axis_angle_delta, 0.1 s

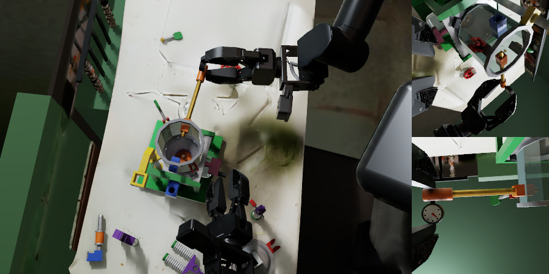R 424 -241 189, 97 24 -2, 4 -5 100, 52. L 310 -5 150, 24 -87 -43, -61 -48 64, 29. Camera 304 198 1105, 8 -29 -96, -97 -26 0

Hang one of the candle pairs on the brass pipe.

right position: -0.1 0.8 0.0; rotation: 0.88 0.02 0.47 0.3; gripper: 3.8
left gripper: 3.0
